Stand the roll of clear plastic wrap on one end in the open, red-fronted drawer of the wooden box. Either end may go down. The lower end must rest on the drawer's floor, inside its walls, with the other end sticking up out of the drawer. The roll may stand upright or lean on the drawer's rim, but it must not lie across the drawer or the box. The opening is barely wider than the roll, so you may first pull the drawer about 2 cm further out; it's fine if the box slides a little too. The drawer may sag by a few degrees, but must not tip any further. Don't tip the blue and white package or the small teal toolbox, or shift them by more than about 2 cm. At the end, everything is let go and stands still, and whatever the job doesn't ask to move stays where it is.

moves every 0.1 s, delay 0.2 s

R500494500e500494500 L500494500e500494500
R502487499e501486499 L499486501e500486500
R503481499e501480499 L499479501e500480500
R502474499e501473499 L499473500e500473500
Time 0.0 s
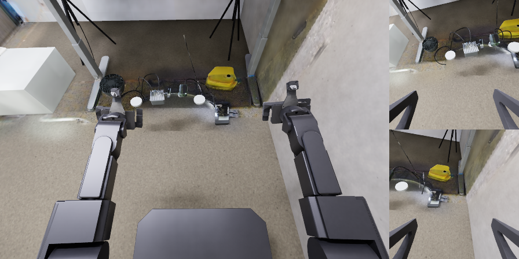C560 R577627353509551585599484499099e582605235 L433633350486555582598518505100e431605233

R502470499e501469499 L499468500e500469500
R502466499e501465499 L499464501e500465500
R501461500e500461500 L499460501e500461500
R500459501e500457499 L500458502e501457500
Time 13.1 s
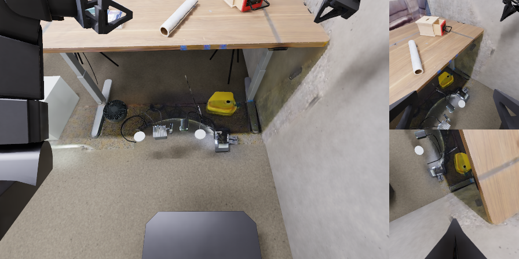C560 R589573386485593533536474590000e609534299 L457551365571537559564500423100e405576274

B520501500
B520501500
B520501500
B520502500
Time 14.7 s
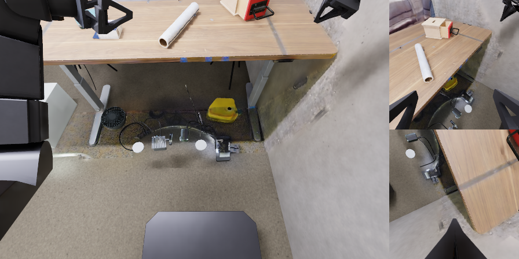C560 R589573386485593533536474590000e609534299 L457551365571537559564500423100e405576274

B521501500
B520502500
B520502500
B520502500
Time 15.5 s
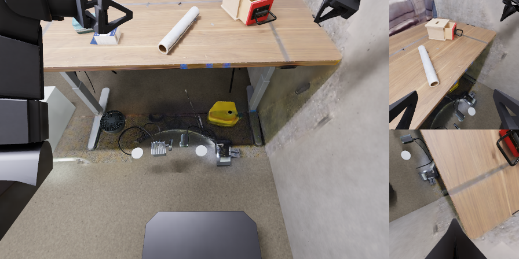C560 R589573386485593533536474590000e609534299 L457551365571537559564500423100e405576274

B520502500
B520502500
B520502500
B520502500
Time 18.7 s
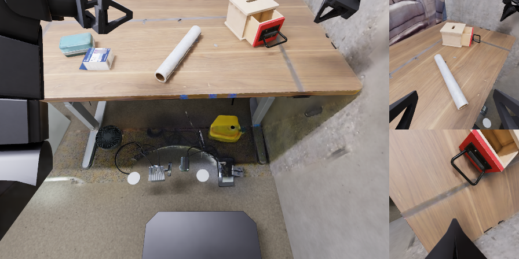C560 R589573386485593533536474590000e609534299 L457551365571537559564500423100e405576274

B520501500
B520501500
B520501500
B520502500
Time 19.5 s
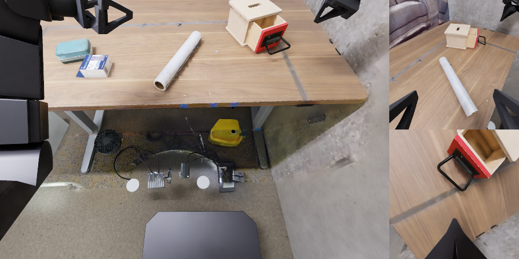C560 R589573386485593533536474590000e609534299 L457551365571537559564500423100e405576274

B520501500
B520501500
B520501500
B520502500
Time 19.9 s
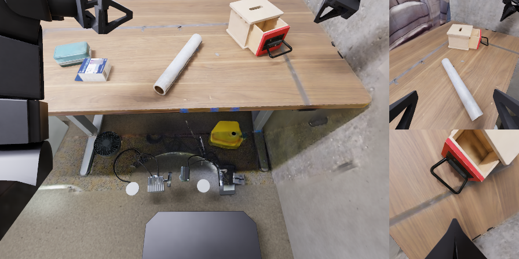C560 R589573386485593533536474590000e609534299 L457551365571537559564500423100e405576274

B520502500
B520502500
B520502500
B521501500
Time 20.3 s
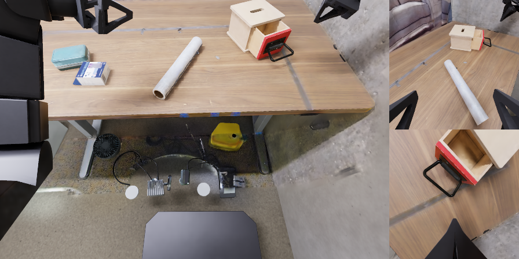C560 R589573386485593533536474590000e609534299 L457551365571537559564500423100e405576274

B521501500
B521501500
B515501500
B510501500
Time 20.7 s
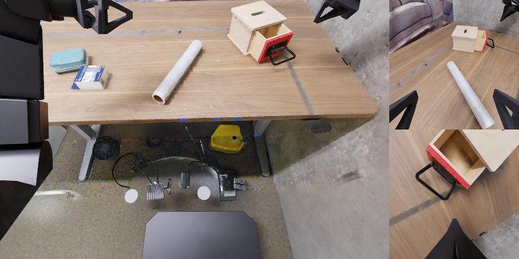C560 R589573386485593533536474590000e609534298 L457551365571537559564500423100e405576274

B505501500
hold
hold
hold
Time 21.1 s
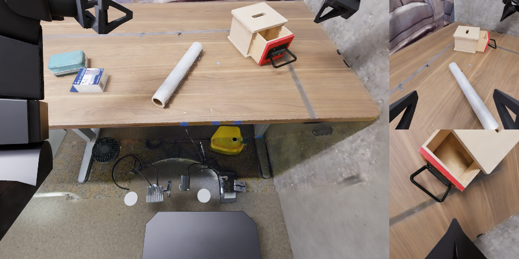C560 R590573386486593534535473590000e608533299 L457551365571537559564500423100e405576274

R497501503500496497500
R493503505501492494500
R488502508501489492514
R479500511502485490505
R476500512501485489500
R478501511501485488500
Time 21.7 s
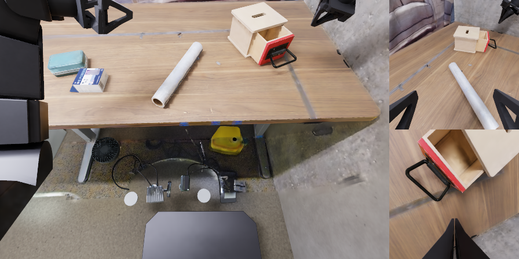C560 R587576388490594534520469593006e605529302 L457551365571537559564500423100e405576274

R480502510501485488505
R482503510502485488506e479475512
R481503511502484487506e478477512
R483501510502483485506
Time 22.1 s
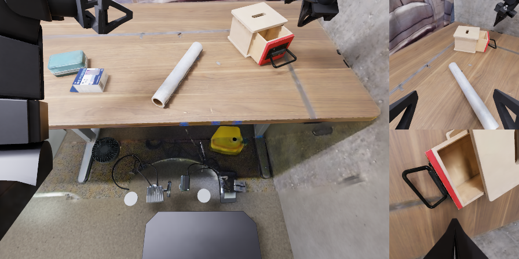C560 R580579392497594534496466594000e597522307 L457551365571537559564500423100e405576274

R477501511502484488505
R478502511502484488500
R480505511502486489505
R482507511502487490505
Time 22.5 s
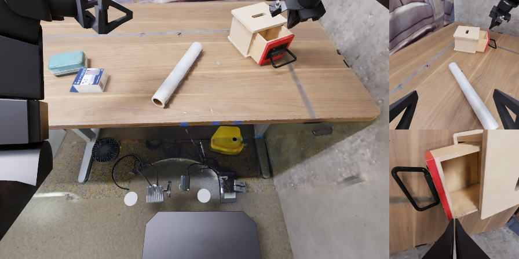C560 R575583395505593536469467589001e589517311 L457551365571537559564500423100e405576274

R486512509501493495507
R493514507500498498507
R499515504
R502516501
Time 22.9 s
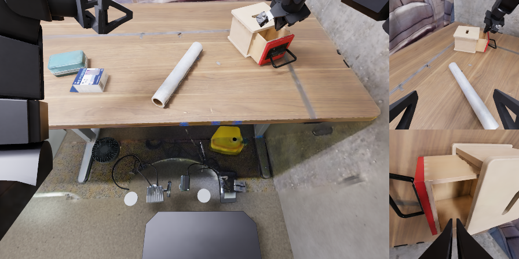C560 R568585400507591540456467584008e581517313 L457551365571537559564500423100e405576274

R499516500
R497514499499501499516
R497512499499500499516
R497512498499500500509
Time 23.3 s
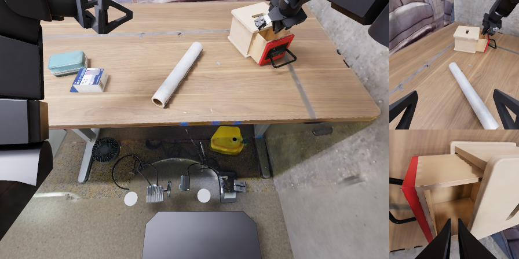C560 R570589401509591540457468584015e578518314 L457551365571537559564500423100e405576274

R499509497499500499520
R498506495499500500519
R498503495499500500522
R497503495499499501515
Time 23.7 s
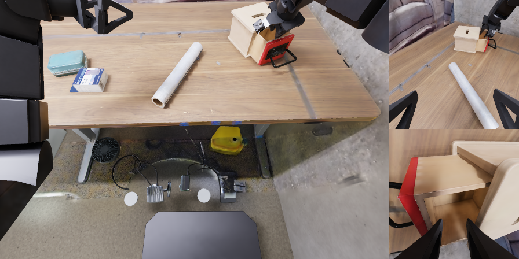C560 R570591401511591540457468584039e577520314 L457551365571537559564500423100e405576274

R497502496499499502512
R497503498500499501508
R497502498500499501507
R497502498499499501507
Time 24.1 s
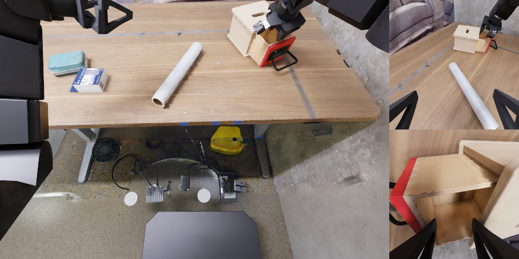C560 R570591399511591539456469584047e579520314 L457551365571537559564500423100e405576274

R497502499499500502506
R497502499500500501506
R499502499500500500506
R498502499499500500506
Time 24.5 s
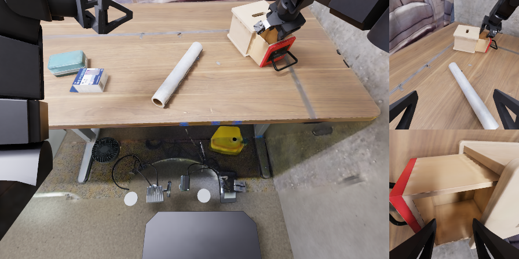C560 R570591399510591539457468584048e579520314 L457551365571537559564500423100e405576274

R498502499499499500506
R500501499500500500506
R499501499500500500505
R500502499500500500505
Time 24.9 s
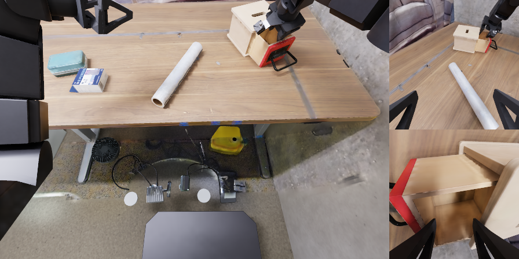C560 R570591399510591539457468584049e579520314 L457551365571537559564500423100e405576274

R499502499499500500505
R500502499499500500505
R500501499500500500505
R500501499500500500505
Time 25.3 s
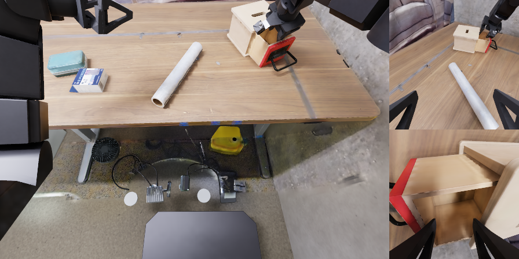C560 R570591399509591539457468584049e579520314 L457551365571537559564500423100e405576274

R500501499500500500505
R500501499499500500505
R500501499500500500505
R500501499500500500505
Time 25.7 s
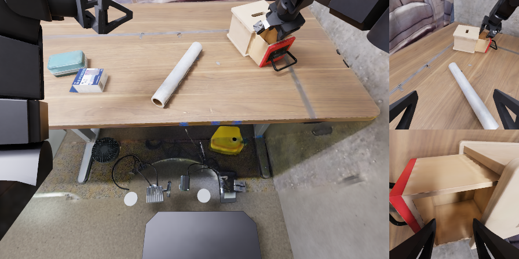C560 R570591399509591539457468584049e579520314 L457551365571537559564500423100e405576274

R500501499500500500505
R500501499499500500505
R500501499499500500505
R500500500500500500505
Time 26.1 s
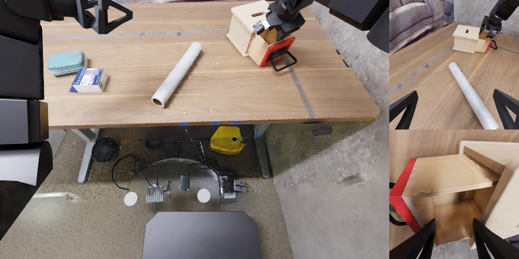C560 R570591399509591540457468584049e579520314 L457551365571537559564500423100e405576274

R500500500500500499505
R500500499500500499505
R500499499500500500493
R500498499500500500493
